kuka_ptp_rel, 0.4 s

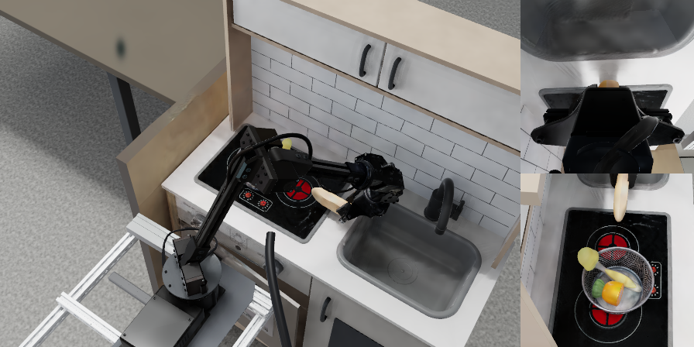R joints -39 24 8 24 74 45, 287 -156 41, 2 44 -90, -100 8 1, 23. Camera -351 -361 1007, 51 32 -80, 53 -85 0

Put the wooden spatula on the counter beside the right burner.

PTP_REL {A1 -0.21, A2 1.83, A3 -0.12, A4 0.20, A5 -1.58, A6 -0.86}
GRIP(0.0)
